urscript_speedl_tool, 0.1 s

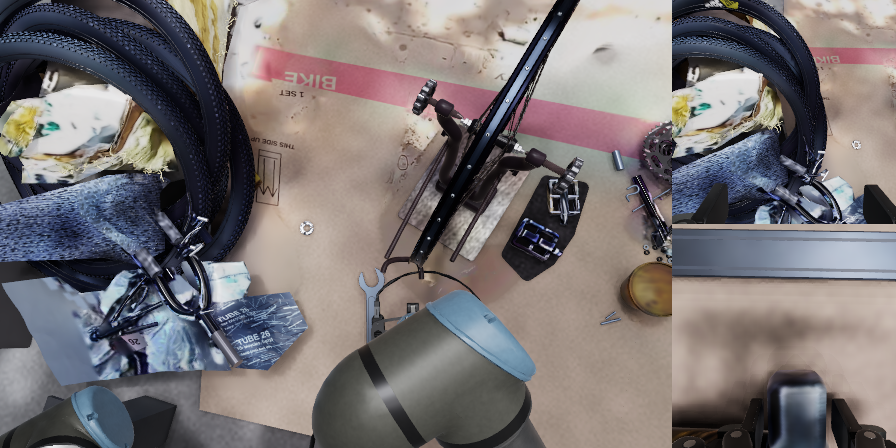R 45 1190 -19, 0 100 -1, -2 1 100, 47. L -557 466 144, 14 87 47, 96 -1 -26, 87. Camera 1217, -12 97 21, 99 12 0

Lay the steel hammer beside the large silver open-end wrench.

speedl(in_tool([0.010, 0.004, -0.005, -0.06, 0.00, 0.00]), a=5) # right
rq_move(79) # right
speedl(in_tool([0.000, 0.000, 0.000, 0.00, 0.00, 0.00]), a=5) # left
rq_move(1) # left
